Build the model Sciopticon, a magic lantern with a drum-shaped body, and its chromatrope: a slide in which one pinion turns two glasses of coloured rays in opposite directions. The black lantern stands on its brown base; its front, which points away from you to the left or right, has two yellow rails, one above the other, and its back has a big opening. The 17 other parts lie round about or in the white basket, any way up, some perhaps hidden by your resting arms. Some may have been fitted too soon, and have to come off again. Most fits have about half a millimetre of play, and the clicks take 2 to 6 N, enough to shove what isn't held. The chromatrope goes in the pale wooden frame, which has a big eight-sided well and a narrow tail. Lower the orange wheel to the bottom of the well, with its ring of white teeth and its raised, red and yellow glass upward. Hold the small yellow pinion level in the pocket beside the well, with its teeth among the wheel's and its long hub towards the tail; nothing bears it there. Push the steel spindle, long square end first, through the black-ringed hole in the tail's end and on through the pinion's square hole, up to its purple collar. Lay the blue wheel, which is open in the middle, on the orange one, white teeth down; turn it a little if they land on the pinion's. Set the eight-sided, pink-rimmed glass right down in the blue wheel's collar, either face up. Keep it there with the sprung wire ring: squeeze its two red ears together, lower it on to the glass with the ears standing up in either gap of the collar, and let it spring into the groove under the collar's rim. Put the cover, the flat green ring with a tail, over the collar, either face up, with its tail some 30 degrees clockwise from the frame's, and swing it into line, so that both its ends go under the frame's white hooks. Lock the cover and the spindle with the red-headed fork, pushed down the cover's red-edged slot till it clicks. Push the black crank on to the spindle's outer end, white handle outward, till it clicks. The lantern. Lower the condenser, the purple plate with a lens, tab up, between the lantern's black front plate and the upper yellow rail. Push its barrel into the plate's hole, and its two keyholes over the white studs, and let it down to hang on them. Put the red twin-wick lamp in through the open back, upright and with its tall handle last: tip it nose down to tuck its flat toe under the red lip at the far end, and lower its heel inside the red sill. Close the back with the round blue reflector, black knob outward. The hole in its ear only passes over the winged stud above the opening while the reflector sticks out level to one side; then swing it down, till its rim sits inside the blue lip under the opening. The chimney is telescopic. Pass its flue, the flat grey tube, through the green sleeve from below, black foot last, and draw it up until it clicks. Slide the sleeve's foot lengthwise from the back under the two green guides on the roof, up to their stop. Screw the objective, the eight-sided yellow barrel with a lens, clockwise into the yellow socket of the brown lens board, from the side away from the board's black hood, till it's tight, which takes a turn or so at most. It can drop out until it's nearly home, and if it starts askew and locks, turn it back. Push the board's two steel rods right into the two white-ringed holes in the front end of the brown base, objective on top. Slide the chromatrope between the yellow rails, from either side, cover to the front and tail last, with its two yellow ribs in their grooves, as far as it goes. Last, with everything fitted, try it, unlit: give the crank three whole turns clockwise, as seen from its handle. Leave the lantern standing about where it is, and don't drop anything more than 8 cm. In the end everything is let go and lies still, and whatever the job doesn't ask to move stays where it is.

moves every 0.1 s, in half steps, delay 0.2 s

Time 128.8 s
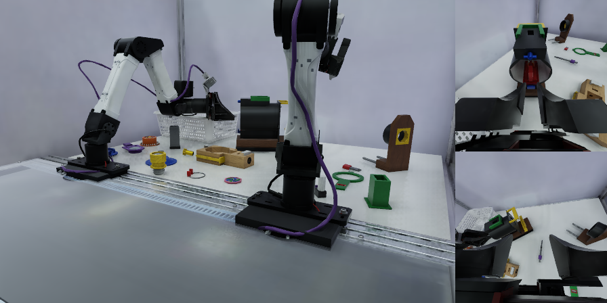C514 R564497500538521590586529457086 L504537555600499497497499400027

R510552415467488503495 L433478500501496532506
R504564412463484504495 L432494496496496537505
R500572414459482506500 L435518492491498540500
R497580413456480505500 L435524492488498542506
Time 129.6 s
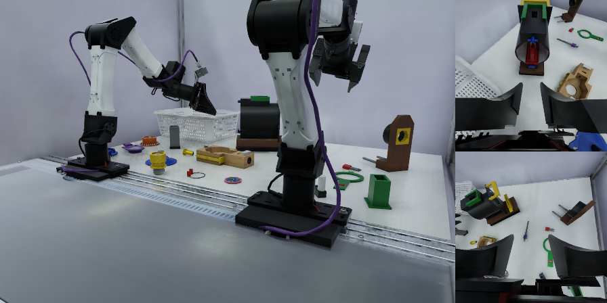C514 R571506480533542584587520455082 L487533555597526502503498400041

R490558413464478505500 L432502499497496539500
R490558413462476506500 L429506498496496540506
R490558413463476508500 L428506496496496540505
R489554416465476507500 L429502498497496539500
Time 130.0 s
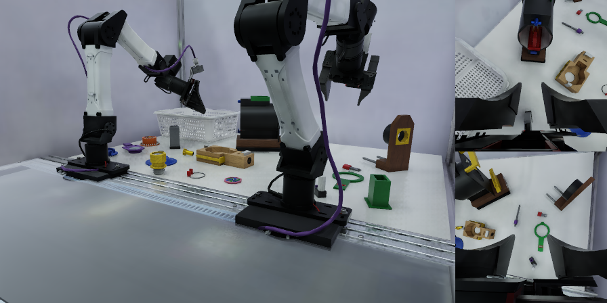C514 R574516465528559576589514457076 L476532556590544505507498400048

R491552417466476509495 L426502497497496539506
R492550419466476509495 L426502497497496539506
R494548420466476509500 L429502498499496538500
R494546420466476509500 L427502499499496538500
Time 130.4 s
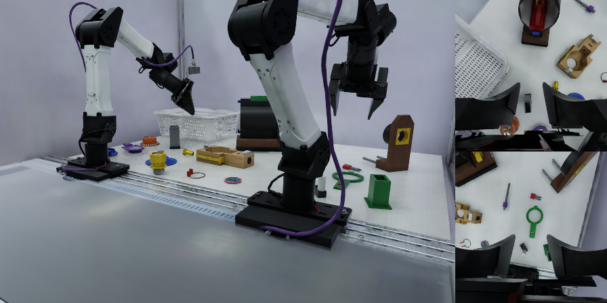C514 R576524452522572566591508460073 L466534556580560507510497401055

R493546418467476510500 L426504500499496538500
R494544420468478509500 L428502501499496538500
R495544417467478510500 L429508502499496538500
R496546414466478509500 L431514501498496536500
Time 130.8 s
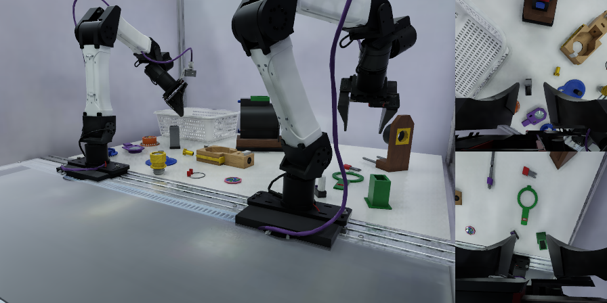C514 R578531442517582555593505464072 L457535556570571508513498401057

R495548413464480510500 L434516502497496534500
R493550414464480510500 L459530506499496526500
R490552420466482513500 L483536507500498516500
R485552428469484514500 L502542508499500510500
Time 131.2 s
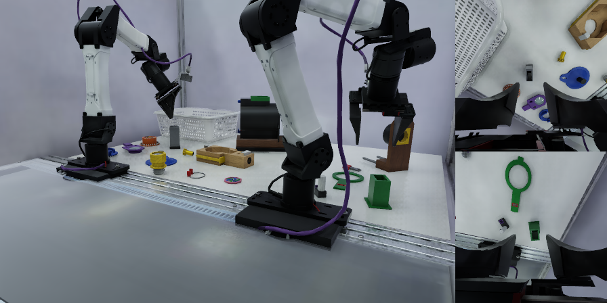C514 R580536430513589544595501469072 L447538556556582509516500401057

R481546437474486515500 L510548506
R477544458480490514500 L509542504
R478542474487492513500 L510536501
R476540486491494512500 L512528500
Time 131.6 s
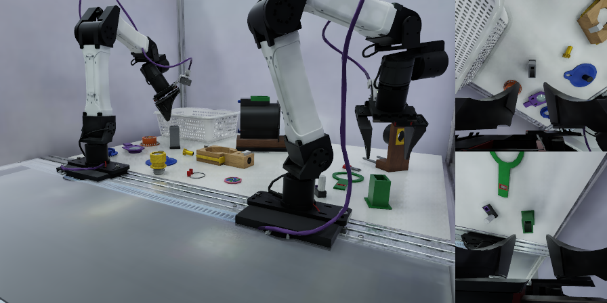C514 R583542419510594531597498475072 L443541558551585512517503402057

R482536492494496510500 L511524498
R484532496496496509500 L510524497
R485530498498498508500 L509526495494500501500
R485532498498498508500 L507524496494500501500
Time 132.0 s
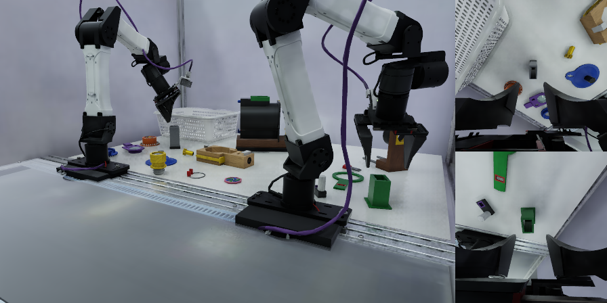C514 R582547417508596528597499476072 L444542558551585512517504402057

R485528498498498508500 L505516497
R482524497496498509500 L503504501
R482518497496498509500
R479514496496498509500 L501496502
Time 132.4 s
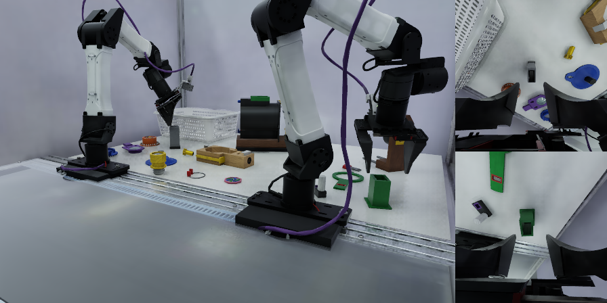C514 R583549417509596528597498476072 L445545557550586509516501401057

R477514497497498511500
R477514497497498511500
R477514497497498511500
R479512496497498511500
